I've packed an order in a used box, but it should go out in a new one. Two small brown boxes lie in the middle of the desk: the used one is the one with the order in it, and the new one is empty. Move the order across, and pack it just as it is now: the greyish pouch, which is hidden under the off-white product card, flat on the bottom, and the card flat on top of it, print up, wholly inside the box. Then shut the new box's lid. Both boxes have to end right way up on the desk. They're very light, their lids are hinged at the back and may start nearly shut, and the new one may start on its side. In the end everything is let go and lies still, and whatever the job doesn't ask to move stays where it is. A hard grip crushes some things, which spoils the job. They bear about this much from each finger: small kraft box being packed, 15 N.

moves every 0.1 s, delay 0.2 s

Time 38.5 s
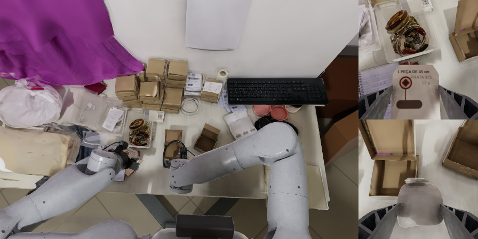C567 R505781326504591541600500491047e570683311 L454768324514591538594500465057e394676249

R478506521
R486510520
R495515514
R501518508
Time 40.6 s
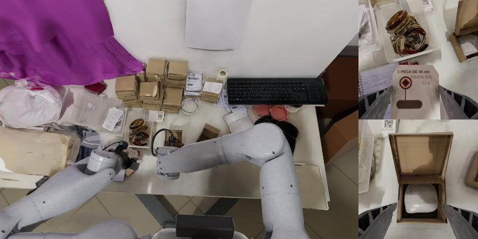C567 R497779334503591541600500492056e564683311 L454768324514591538594500465057e394676249

R519482495498495502487 L513506500500496500500
R527490499497492503487 L527512499500493500500
R534492503496491504488 L540515496499494498500
R524495502497494503492 L529510497499497498500
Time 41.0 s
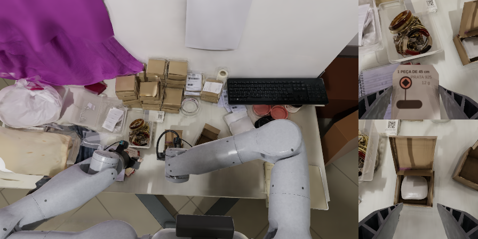C567 R502771330498592538600503499040e573677311 L455769325511591540595502470057e395679252

R527495504498495502500 L529510497499497499500
R530495501497492503500 L532513498500494500500
R538494504497492504500 L540516497499494498500
R527495503498495503500 L527511497499497498500
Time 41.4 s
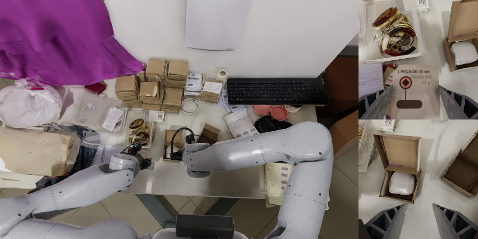C567 R512769329489594533599508511031e589672307 L467774324508591540598501478057e398688261

R528495503498495503500 L526511498500497499500
R530494501497491504500 L529513499500493500500
R536494504496493503500 L537515496499494499500e526538520
R526495504497496502500 L528511497499497499500e520529512
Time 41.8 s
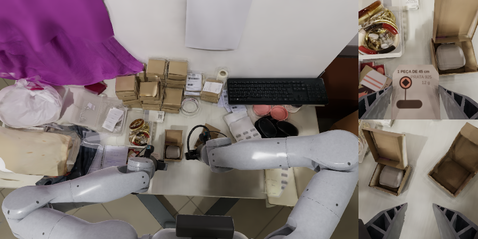C567 R523767329480594527596514524031e603669299 L478778324505591541599501486057e403699269

R522496504499497502500 L515505498
R520497503499495502500 L504501501
R519497502498496502500
R516497503499498502500
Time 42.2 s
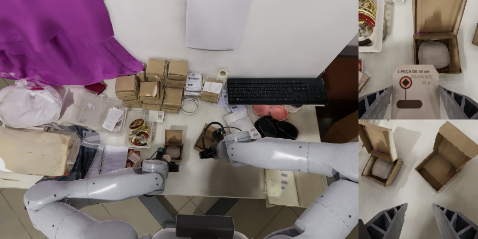C567 R533766329474594521593518532031e613666291 L486782322504591540600500490057e410708274

R514497503499499501500
R511498502499498501500
R508498503
R508499502499499501500
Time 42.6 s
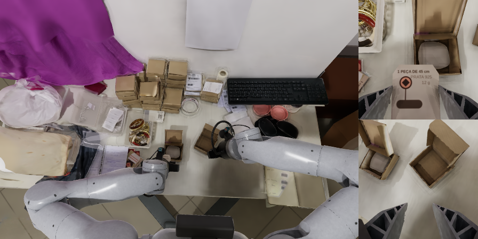C567 R538765329471594518591521536031e618666285 L486782322504591540600500490057e410708274

R507499501
R508499502500499500500 Le500496505
R507499501 Le500495505
R505499502
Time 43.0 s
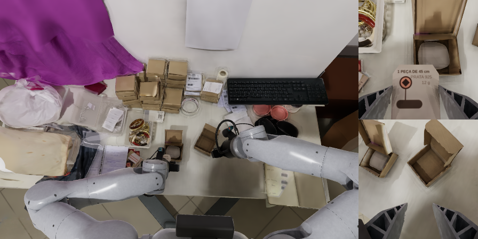C567 R541764330469594516590522538031e619666283 L487782322504591540600500491057e410708274

R502500502
hold
hold
hold
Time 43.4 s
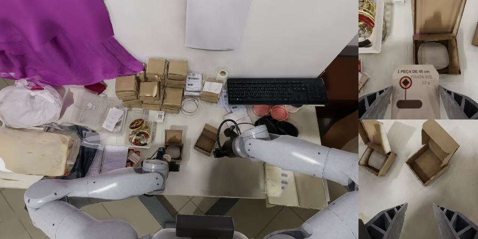C567 R542764330469594516589522539031e620666282 L487782323504591540600500490057e410707275

hold
hold
hold
L513505505494499501500
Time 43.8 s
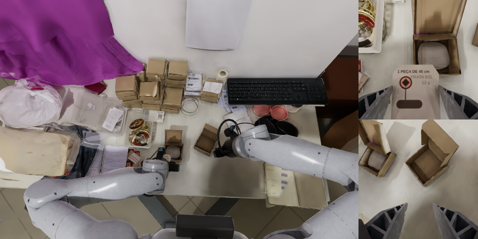C567 R542764330469594516590522538031e620666282 L487782323504591540600500490057e411707276

L526509510488498501500
L526504514493499500500
L516504519497500500500
L510508521497500500500
L507506524
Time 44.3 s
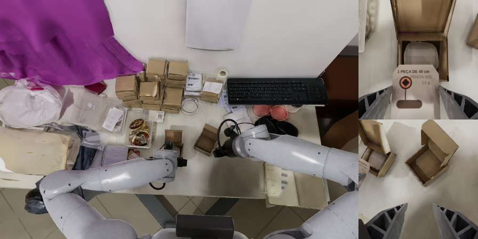C567 R542764330470594516590522538031e620666282 L494785325502596529600500492057e418711283

L504505522e509496513
L503504517e506494512
L501503514
L502504507504500500500
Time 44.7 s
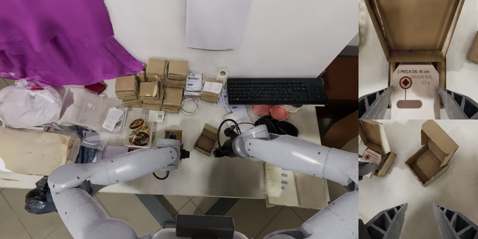C567 R542764330470594516590522538031e620666282 L496788334502596527600500493057e422712287

L501505503508500500500
L502505496504501499514
L501503495500501500505
L501501498
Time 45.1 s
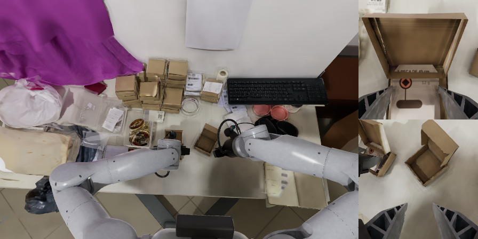C567 R542764330470594516590522538031e620666282 L496789338502594534600500493059e423711288

L501500498
L501500498
L501500498
hold
L501495499
L501490500
L501483495503500499500
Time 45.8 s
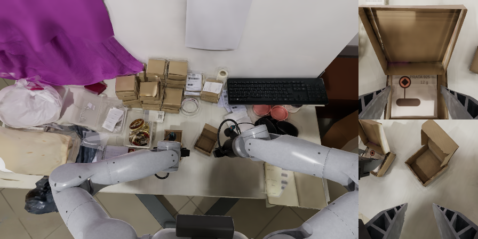C567 R542764330470594516590522538031e620666282 L496789336502594534600500493063e422711288

L499478491507500499500
L499484488507500499500
L498492488505500500500e492494496
L498496489504500500500e494494498
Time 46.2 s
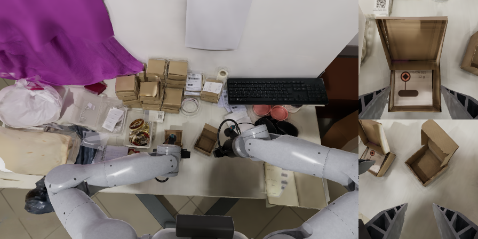C567 R542764330470594516590522538031e620666282 L496783334503592540600500493063e420710287

L498495494505500500500
L498496494504500500500
L499497493504500500500
L499497493504500500500
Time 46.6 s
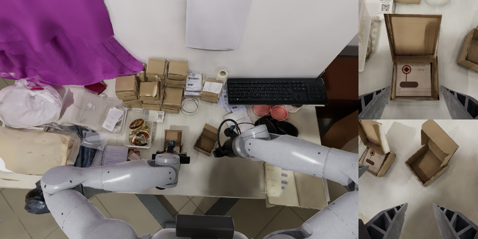C567 R542764330470594516590522538031e620666282 L496781331504589546600500493063e418709285

L499499493
L499500496
hold
hold
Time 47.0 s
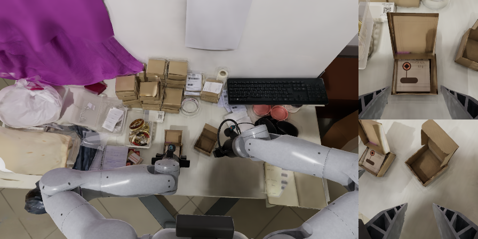C567 R542764330470594516590522538031e620666283 L496779328504587550600500492063e417709283

hold
R488500509497496503494 L498505495505500500494
R476500518494492505494 L498509491510500500494
R473501524494491505487 L499514483510501499487
R472502523494491505487 L499514485510501499487
R472502523494491504488 L498515486510501500489
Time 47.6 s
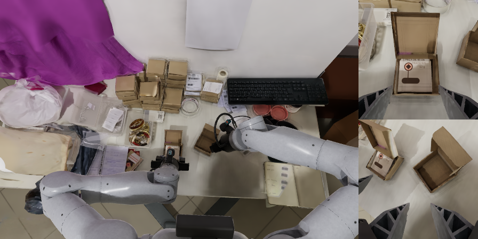C567 R536764334463593509585530543024e615666288 L495781327504581559600500493055e416711281

R471502523495491504491 L499515488510501500495
R470502523495491505495 L500518493509501500500
R471502522494491505500 L500519499509500500500
R471502523494492505500e453506523 L500518502510500500500e507516488
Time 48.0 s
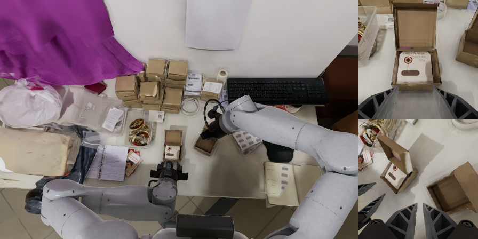C567 R525764344456590496576540551005e603669299 L495785324506569572600500492043e416715276

R469506522494493504500e448506521 L501514502505501500500e504512489
R471510522496493502500 L500511502
R471510518496493503500 L500505507
R472517514498496502500 L500503504
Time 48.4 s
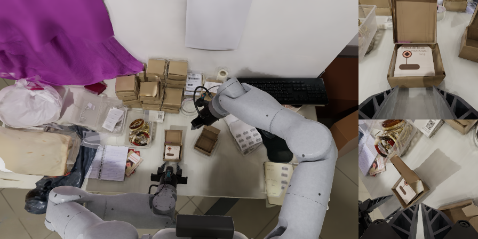C567 R514765353450585483566550555002e586673307 L495791324507562578600500491043e418720273

R471523514e452523503 L500500502
R471524510e450527499 L501500502
R476521497 L501500502
R480520483 L501499502
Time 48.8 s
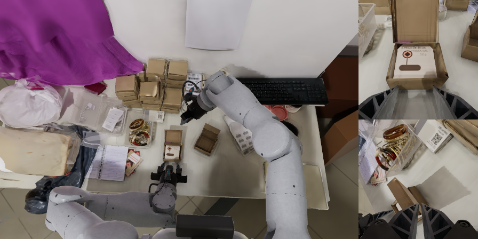C567 R504771360449583478563553557002e568682311 L495792325507562578600500491043e418720273

R488505473 Le500504494
R495493469 Le500504493
R499489469e524471502
R500493469e518475500
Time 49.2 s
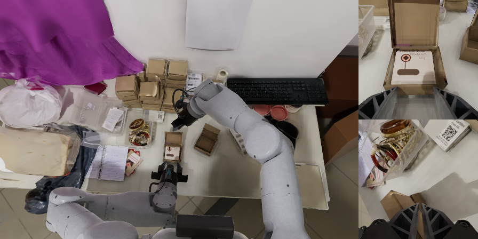C567 R497777354450584478563552557002e565684311 L495792326507562578600500491043e418720272

R502504469
R500509470
R500514475 L496490490500500500540
R500516481 L492481478500500500540
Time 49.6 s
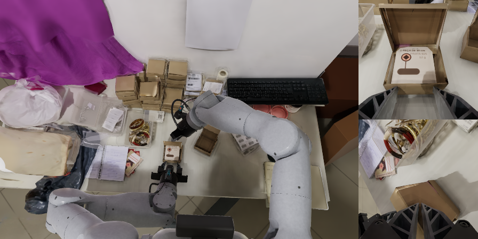C567 R496776342450584479563552558002e573676311 L495792325507562578600500491043e418720271

R500516485 L492481474500500500526e486495480
R500516488 L485481481499500500507e482488478
R500517491 L476480488
R500513494 L481485495
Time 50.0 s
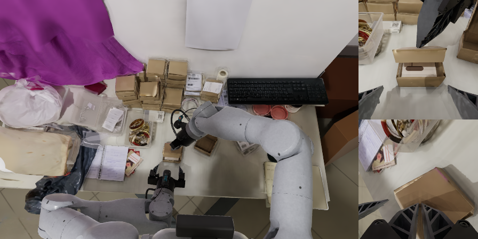C567 R495782335449584479562553558002e575678310 L492785319507561579600501491081e413718267

R500510497 L481485496
R500509499 L477480496
R500507499 L479483497
R500506499 L490491499
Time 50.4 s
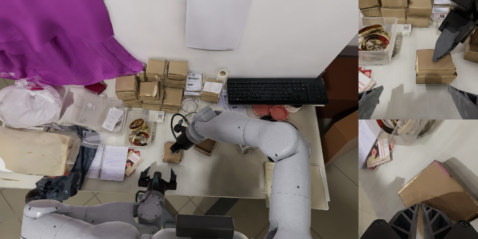C567 R496786334449584478563553557002e574681310 L483779316507562578600500491082e406710262

R500506500 L499497500
R501489499 L501498501
R502473499500500499505 L501498501e500502494
R501471501500501500505 L501498501e500502494
